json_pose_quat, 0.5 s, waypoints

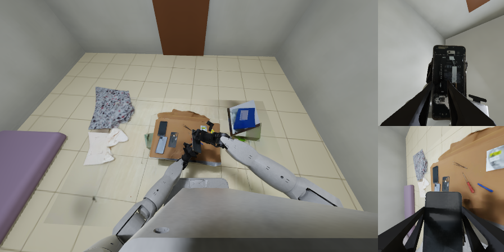R 443 6 279, 42 59 -69, -6 -74 -67, 74. L 392 8 248, 56 -55 62, 7 78 62, 31. Base. Camera 160 61 957, 47 0 -88, 0 -100 0
{"right": {"position": [0.443, 0.006, 0.279], "rotation": [0.343, -0.913, 0.105, -0.193], "gripper": 0.074}, "left": {"position": [0.392, 0.008, 0.248], "rotation": [0.899, 0.326, 0.285, 0.064], "gripper": 0.031}, "base": [0.000, 0.000, 0.000]}

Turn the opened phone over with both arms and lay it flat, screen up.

{"right": {"position": [0.446, -0.016, 0.265], "rotation": [0.316, -0.922, 0.090, -0.203], "gripper": 0.034}, "left": {"position": [0.375, 0.084, 0.219], "rotation": [0.834, 0.442, 0.282, 0.173], "gripper": 0.090}}
